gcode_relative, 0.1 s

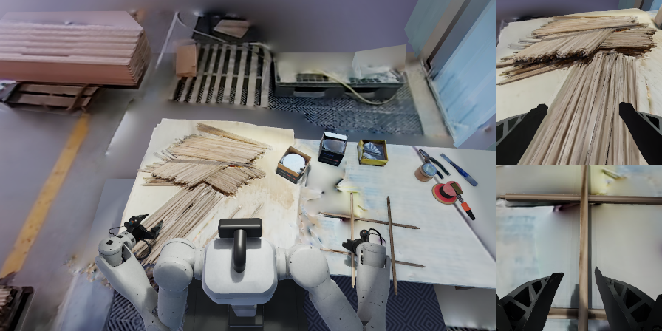R 185 -507 53, 49 -7 -87, -15 -99 0, 41. L 257 400 157, 74 -32 -58, -39 -92 2, 82. Camera -192 -32 1361, 51 1 -86, 0 -100 -1

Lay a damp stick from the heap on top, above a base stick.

T1 G91 G1 X4.8 Y22.4 Z14.8 A0.1 B0.8 C4.9 S41.6
